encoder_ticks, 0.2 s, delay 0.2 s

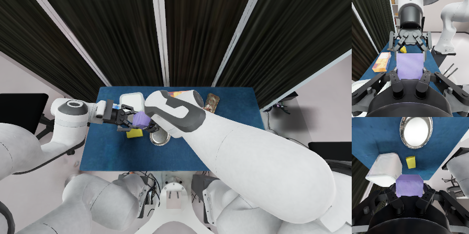R joints 39 -3 6 -142 78 146 19, 336 176 227, -5 70 -71, -100 -8 0, 79. L joints -18 -17 47 -157 -46 109 95, 334 217 229, 6 -87 -49, -100 -7 1, 60. Camera 118 15 875, 36 1 -93, 7 -100 1
2493,2017,2113,430,2940,3713,2266,79,1843,1853,2580,267,1526,3289,3130,60

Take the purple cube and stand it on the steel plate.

2492,2012,2111,428,2937,3710,2269,45,1843,1852,2580,267,1528,3290,3129,45
